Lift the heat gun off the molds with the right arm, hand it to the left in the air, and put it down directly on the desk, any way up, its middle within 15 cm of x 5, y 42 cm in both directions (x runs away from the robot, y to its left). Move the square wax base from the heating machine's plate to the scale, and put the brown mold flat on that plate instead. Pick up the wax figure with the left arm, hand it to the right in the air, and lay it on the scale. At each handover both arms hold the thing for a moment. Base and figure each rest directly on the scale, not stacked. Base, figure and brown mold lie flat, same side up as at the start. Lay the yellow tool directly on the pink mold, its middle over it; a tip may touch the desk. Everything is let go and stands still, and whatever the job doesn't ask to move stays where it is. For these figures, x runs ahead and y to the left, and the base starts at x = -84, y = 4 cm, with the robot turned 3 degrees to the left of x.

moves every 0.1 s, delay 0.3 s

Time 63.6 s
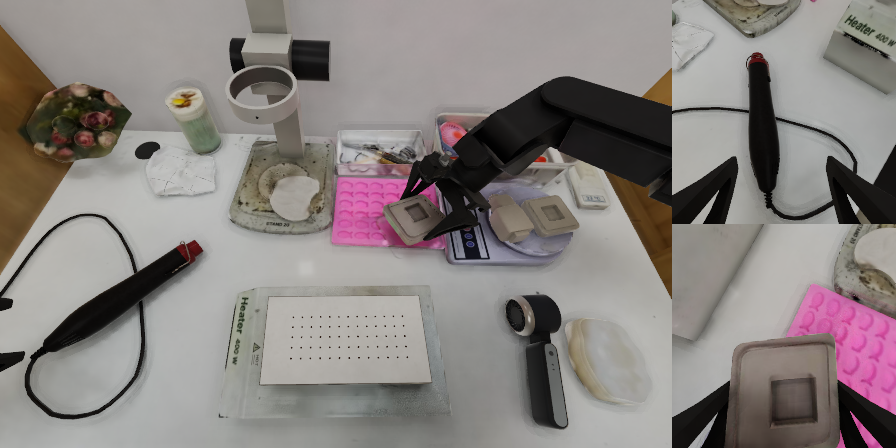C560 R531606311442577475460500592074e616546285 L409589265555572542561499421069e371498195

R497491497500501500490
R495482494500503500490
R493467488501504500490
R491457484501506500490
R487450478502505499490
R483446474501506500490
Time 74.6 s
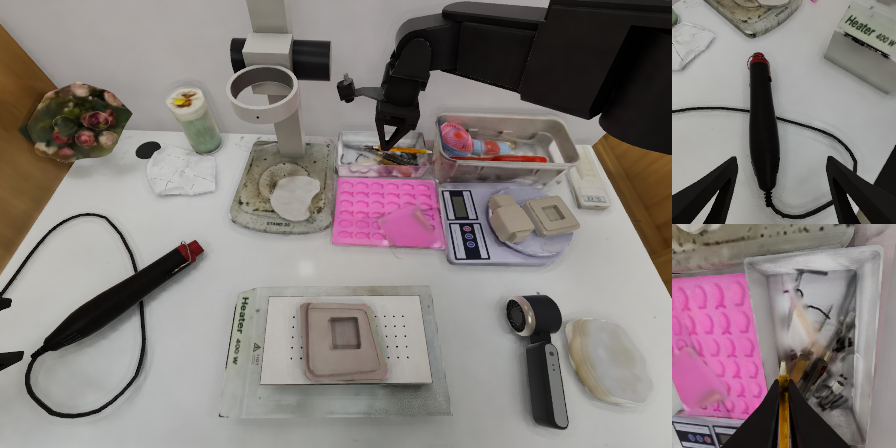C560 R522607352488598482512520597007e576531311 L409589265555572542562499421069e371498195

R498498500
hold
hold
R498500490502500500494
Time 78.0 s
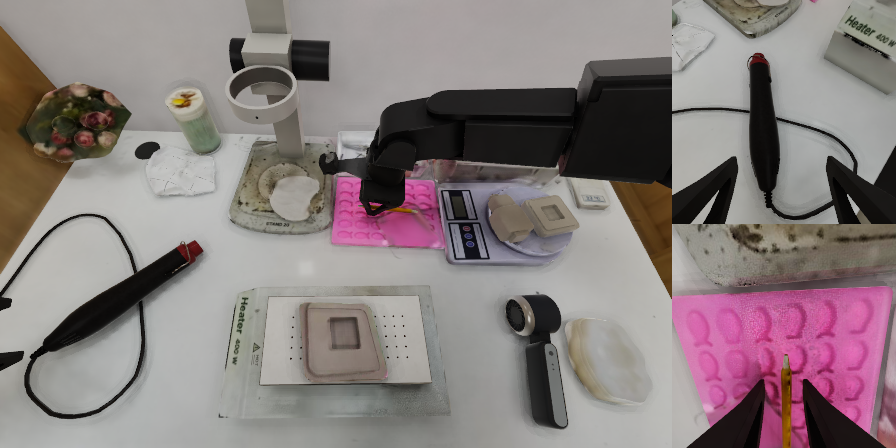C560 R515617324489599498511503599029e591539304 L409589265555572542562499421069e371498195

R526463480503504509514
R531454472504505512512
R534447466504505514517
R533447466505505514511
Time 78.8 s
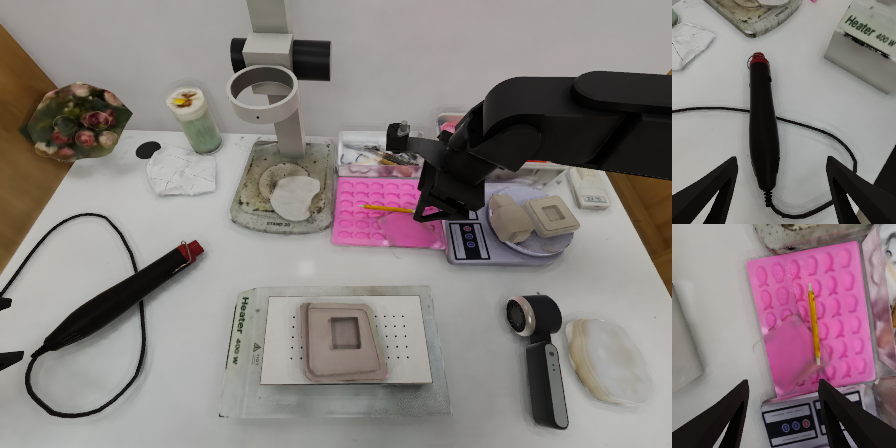C560 R534593310468594507526501597057e620530286 L409589265555572542562499421069e371498195

R498492498
R500496496
R500496497
R499496497
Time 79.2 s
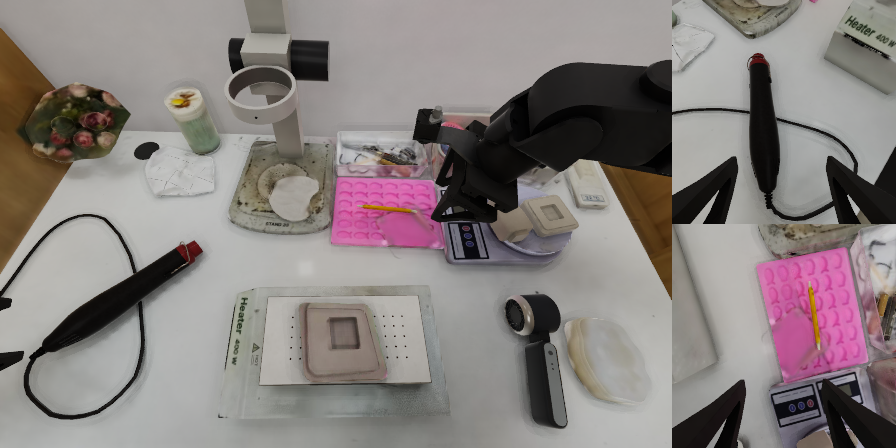C560 R535588309465593510526499597059e625529280 L409589265555572542562499421069e371498195

R500497497
R501498498
hold
hold
hold
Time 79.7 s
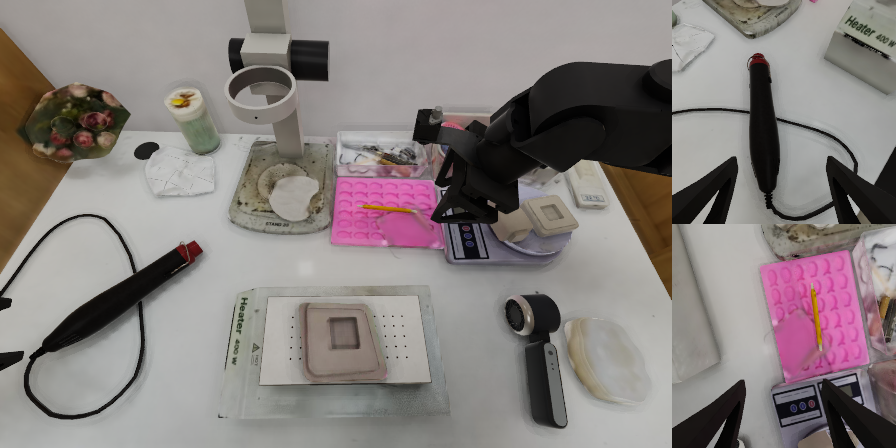C560 R534587308464593510525499597059e625528280 L409589265555572542562499421069e371498195

hold
hold
hold
hold
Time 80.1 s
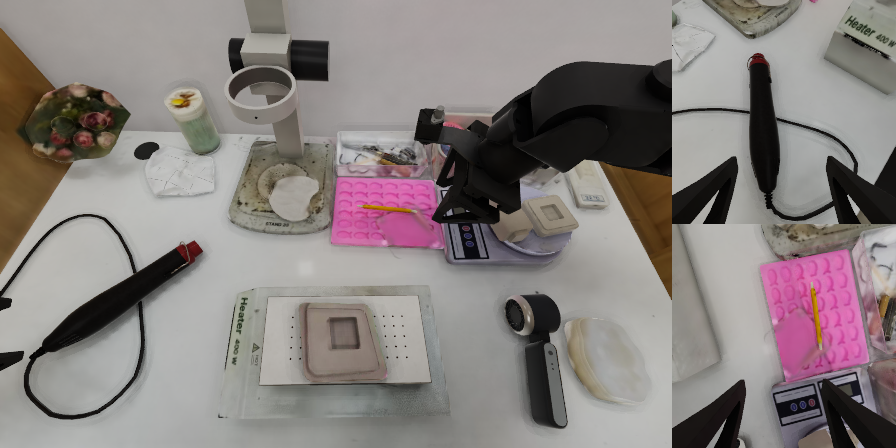C560 R535587308464593510525499597059e625528280 L409589265555572542562499421069e371498195

hold
hold
hold
hold
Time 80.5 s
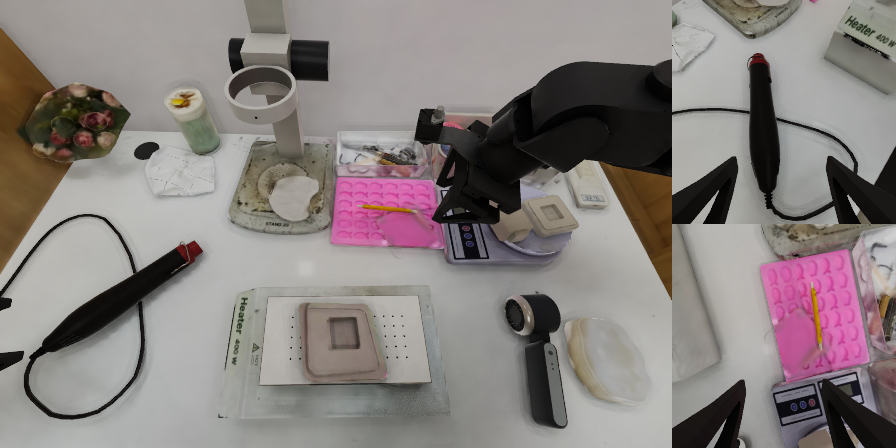C560 R535587308464593510525499597059e625528280 L409589265555572542562499421069e371498195

hold
hold
hold
hold
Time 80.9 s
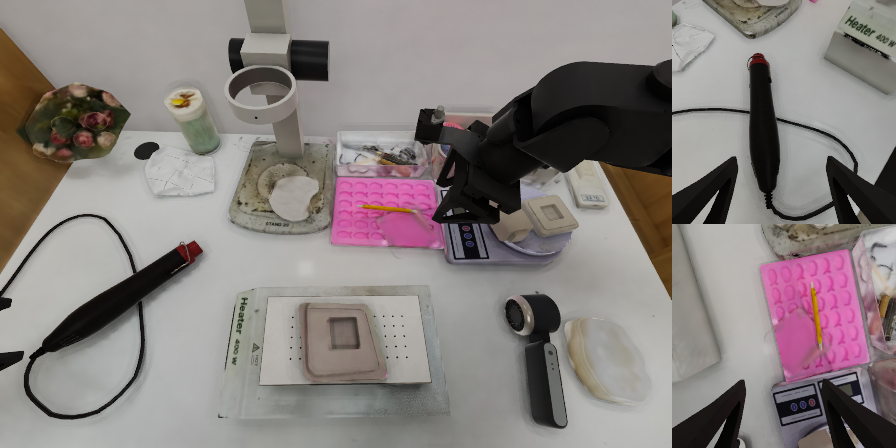C560 R535587308464593510525499597059e625528280 L409589265555572542562499421069e371498195

done
